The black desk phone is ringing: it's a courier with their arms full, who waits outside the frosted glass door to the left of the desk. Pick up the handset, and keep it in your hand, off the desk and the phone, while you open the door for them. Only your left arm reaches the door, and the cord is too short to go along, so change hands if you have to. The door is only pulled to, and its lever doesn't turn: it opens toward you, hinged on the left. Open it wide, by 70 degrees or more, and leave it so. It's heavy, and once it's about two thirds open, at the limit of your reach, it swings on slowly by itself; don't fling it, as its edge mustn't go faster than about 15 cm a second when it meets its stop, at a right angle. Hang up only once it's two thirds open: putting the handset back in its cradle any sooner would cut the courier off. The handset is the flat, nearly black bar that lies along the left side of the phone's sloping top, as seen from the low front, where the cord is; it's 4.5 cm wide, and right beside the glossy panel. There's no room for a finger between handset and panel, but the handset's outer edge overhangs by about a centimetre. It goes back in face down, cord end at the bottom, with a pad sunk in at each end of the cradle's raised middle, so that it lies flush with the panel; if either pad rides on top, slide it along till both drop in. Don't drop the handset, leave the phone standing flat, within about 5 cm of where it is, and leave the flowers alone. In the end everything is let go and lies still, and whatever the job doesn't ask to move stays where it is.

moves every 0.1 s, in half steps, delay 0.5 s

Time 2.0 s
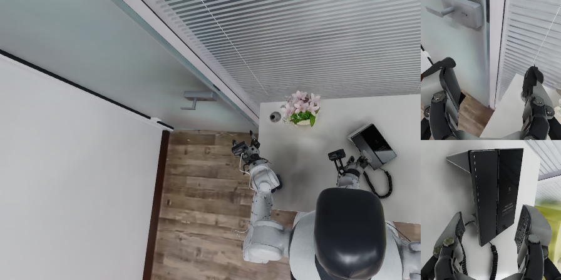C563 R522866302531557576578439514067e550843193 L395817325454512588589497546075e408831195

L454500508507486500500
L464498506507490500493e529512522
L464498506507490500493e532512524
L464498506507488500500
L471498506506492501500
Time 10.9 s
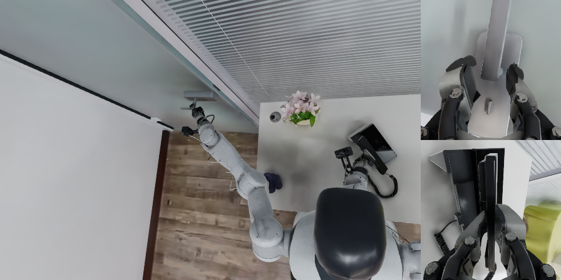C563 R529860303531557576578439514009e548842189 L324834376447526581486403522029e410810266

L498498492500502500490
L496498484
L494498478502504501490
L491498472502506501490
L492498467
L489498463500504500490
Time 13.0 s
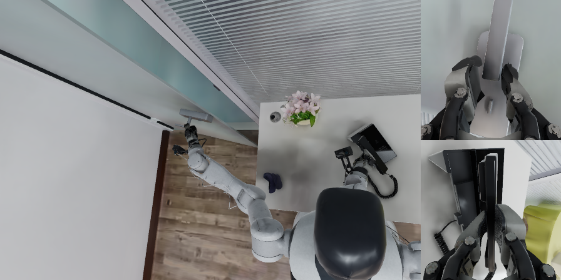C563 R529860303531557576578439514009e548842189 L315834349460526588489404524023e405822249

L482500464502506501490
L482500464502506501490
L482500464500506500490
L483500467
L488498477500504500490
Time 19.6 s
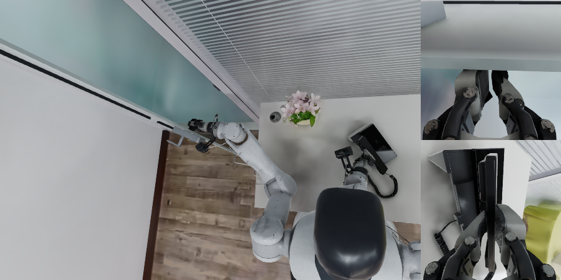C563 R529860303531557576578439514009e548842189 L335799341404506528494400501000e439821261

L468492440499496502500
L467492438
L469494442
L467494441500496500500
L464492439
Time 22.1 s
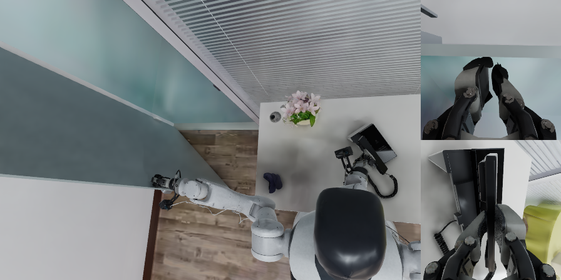C563 R529860303531557576578439514009e548842189 L289792273402506521494400501000e414831238

L447500452499496502500e459488467
L454500456e463490464
L452502455497494501500
L447502457
L452502463
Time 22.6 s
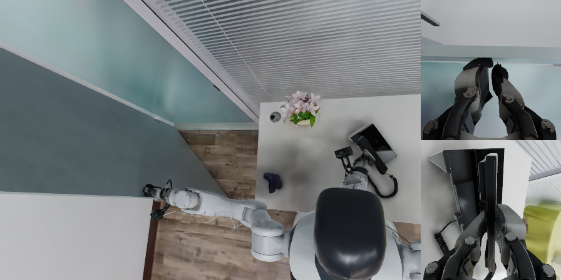C563 R529860303531557576578439514009e548842189 L277792261402506519494400500000e405829234

L450502459498496499500
L443500459e457474463
L451500464500496500500e461476460
L449502461497494501500
L442502461
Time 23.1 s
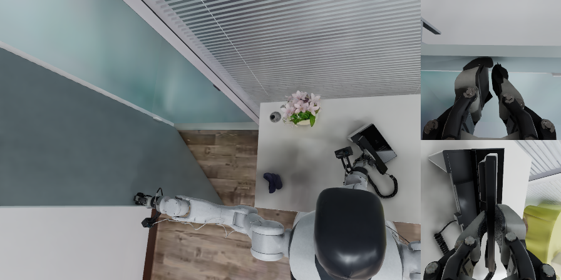C563 R529860303531557576578439514009e548842189 L264792251401505516495400500000e396826228

L450500463498496499500
L450502463496494500500
L447502468
L450502471
L472502481
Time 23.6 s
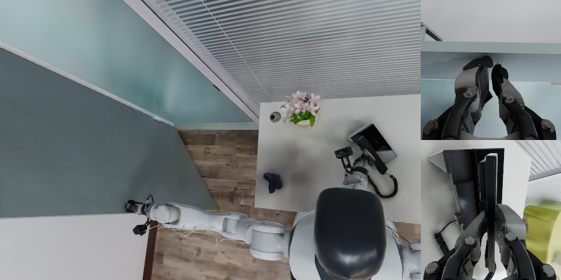C563 R529860303531557576578439514009e548842189 L251792242401505514495400499000e386819220

L477502484497496498500
L474502485
L475498487e480466483
L479502488e483470481
L483500490
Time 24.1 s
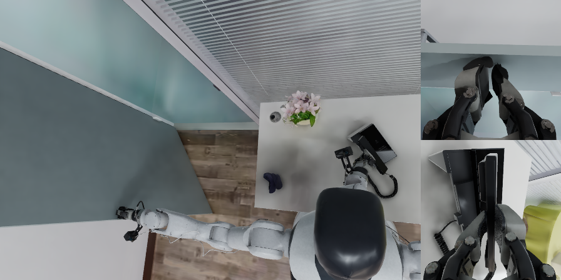C563 R529860303531557576578439514009e548842189 L238792234401505511495400499000e376808210

L486500492
L488500493
L486500492499498502500
L486500492e488472486
L491502495e491474481
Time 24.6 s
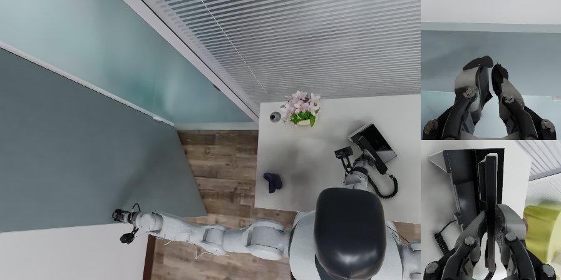C563 R529860303531557576578439514009e548842189 L232792231401506510494400500000e372801207

L498502496493500500500
hold
hold
hold
hold
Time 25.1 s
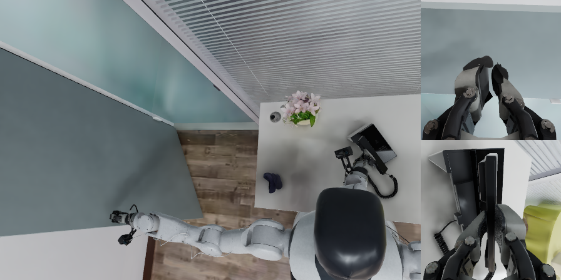C563 R529860303531557576578439514009e548842189 L229792229401505509495400499000e370797207

hold
R492520509
R487536518
R488534516
R491528515e477496500
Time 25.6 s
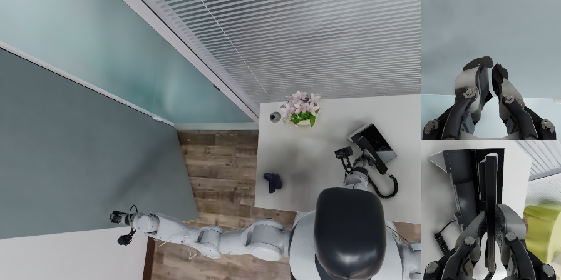C563 R529860303531557576578439514009e548842190 L229792229401505509495400500000e370795205

R492526514e476496497
R493526508
R496520507
R497510505
R499510506
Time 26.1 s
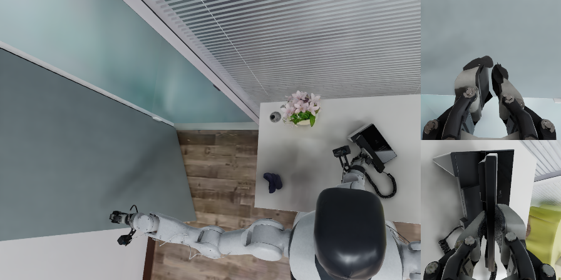C563 R527865306531557576578438514009e547842191 L229792229401505509495400500000e370795205

R498512508
R499510506
R499510506
R499512506
R500510504
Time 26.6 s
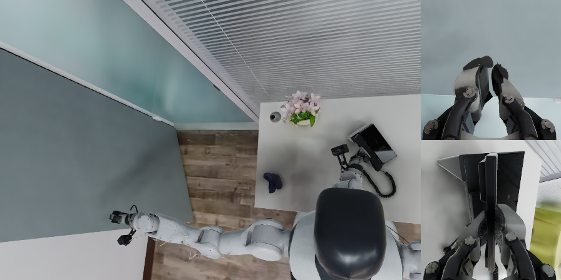C563 R526870308531557576578438514009e543842192 L229792229401505509495400500000e370795205

R499506502
R499506502
R497506501
R498506499
R498506499
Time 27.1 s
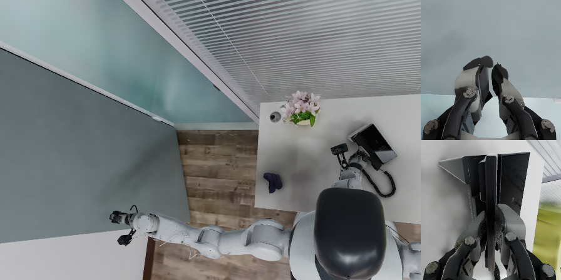C563 R525872309532557576577438514009e543842193 L229792229401505509495400500000e370795205

R498506499
R498506499
R498506499
R496508500500500500514 L529498510487502502514
R496510500500500500510 L556498519473504503508
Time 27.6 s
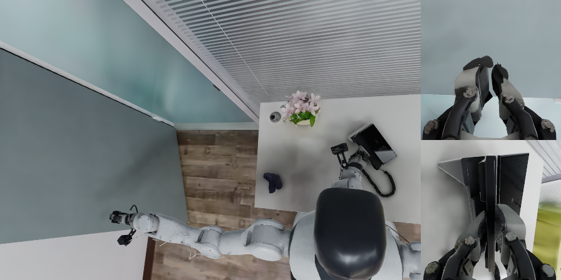C563 R525872309532557576578438513009e543842193 L229792229401505509495400500000e370796205

R497510498498498499507 L552498519475504504500
R497504501500500500507 L554494523476504505500
R498506503500500500506 L564496526471506506500e527514442
R498504503 L552496522476506505500e520502447
R501504503500500500508 L553498520473504503509
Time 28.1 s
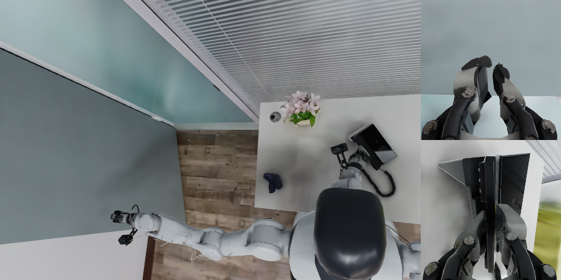C563 R525873309532557576578438513015e543842193 L233792230401505509495400507006e372798202

R502506504500500500507 L563496523469504505509
R502506504 L552496522475506504506
R504506505500500500508 L553498520475506504506
R504506505500500500507 L562498520471504506505
R504506505 L553500520476504505500
